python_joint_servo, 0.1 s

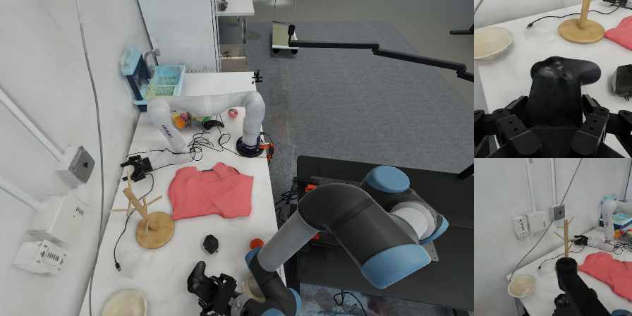R joints -153 -35 101 -193 -133 42, 639 286 85, 71 -40 -58, -50 -87 -1, 69. Camera 538 414 1010, -2 -61 -80, -100 3 0
arm.servo_j([-2.675, -0.619, 1.763, -3.369, -2.313, 0.727])
arm.gripper.move(0.069)

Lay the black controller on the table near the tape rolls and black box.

arm.servo_j([-2.667, -0.612, 1.763, -3.369, -2.316, 0.727])
arm.gripper.move(0.030)
